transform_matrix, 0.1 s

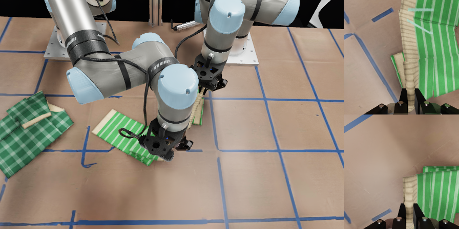R 596 49 159, 0 0 -100, -52 -85 0, 12. L 396 170 173, 0 0 -100, -49 -87 0, 11. Camera 860 6 810, -50 7 -86, 3 100 7
right matrix: 0.854 -0.520 0.000 0.596 -0.520 -0.854 0.001 0.049 -0.001 -0.001 -1.000 0.159; gripper: 0.012
left matrix: 0.874 -0.486 -0.002 0.396 -0.486 -0.874 0.001 0.170 -0.002 0.000 -1.000 0.173; gripper: 0.011

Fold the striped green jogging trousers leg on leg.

right matrix: 0.822 -0.569 0.006 0.600 -0.569 -0.822 0.001 0.038 0.005 -0.004 -1.000 0.178; gripper: 0.000
left matrix: 0.846 -0.533 0.009 0.406 -0.533 -0.846 0.000 0.171 0.007 -0.005 -1.000 0.191; gripper: 0.000
